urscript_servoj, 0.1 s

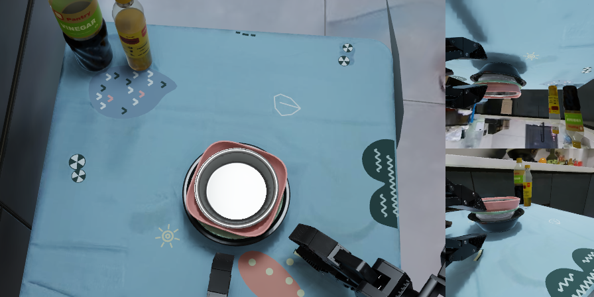R joints -11 -56 62 -92 -123 7 20, 348 -119 60, 54 75 -38, -22 -31 -93, 13. L joints 8 13 -71 -91 113 -63 -14, 300 -11 58, 92 -10 -37, 37 -4 93, 14. Camera 152 -21 924, 35 2 -93, 7 -100 0
servoj([-0.1910, -0.9740, 1.0879, -1.6092, -2.1440, 0.1160, 0.3565]) # right
rq_move(214) # right
servoj([0.1415, 0.2247, -1.2446, -1.5923, 1.9790, -1.1080, -0.2472]) # left
rq_move(213) # left

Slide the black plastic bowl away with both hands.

servoj([-0.2130, -0.9292, 1.0939, -1.5757, -2.1367, 0.1211, 0.3400]) # right
servoj([0.1139, 0.2068, -1.2283, -1.5585, 1.9986, -1.0859, -0.2498]) # left
rq_move(210) # left
